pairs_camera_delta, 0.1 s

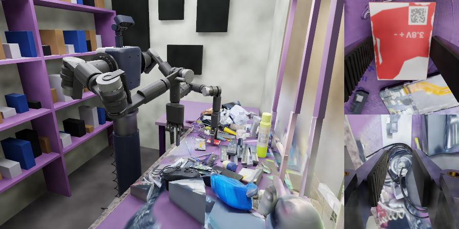R 15 136 1058, 1 94 34, 81 19 -55, 26. L 271 171 1398, -1 94 34, -44 30 -85, 56. Camera 664, 0 -94 -34

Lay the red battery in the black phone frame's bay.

R: position x=+0 y=+0 z=+0 grip=+3 | L: position x=-1 y=+0 z=+0 rotation rx=+0.0 ry=+0.9 rz=+0.3 grip=-3
